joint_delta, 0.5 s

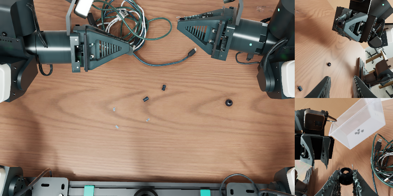R joints 7 96 27 61 -69 28, 300 -62 184, 25 97 -5, 77 -23 -59, 14. L joints -10 83 27 27 71 -23, 258 50 178, 12 -98 -16, -63 -20 75, 26. Camera -8 -9 685, 32 2 -95, 3 -100 -1

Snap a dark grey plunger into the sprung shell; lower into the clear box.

R452496505496504501493 L334507664045147676500
